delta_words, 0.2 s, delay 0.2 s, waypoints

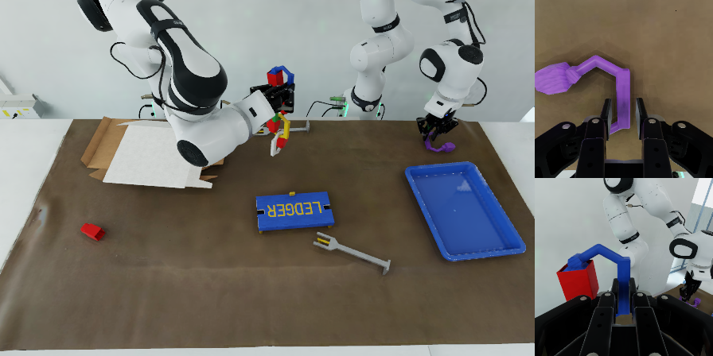R 67 531 665, 60 13 79, 80 -12 -59, 14. L 614 844 793, 10 100 0, -99 10 9, 27. Camera 876, 2 82 58, 100 -2 0

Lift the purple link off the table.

R right 0 tipaway 0 close 14 L right 2 down 17 tipnear 1 ccw 1 open 1
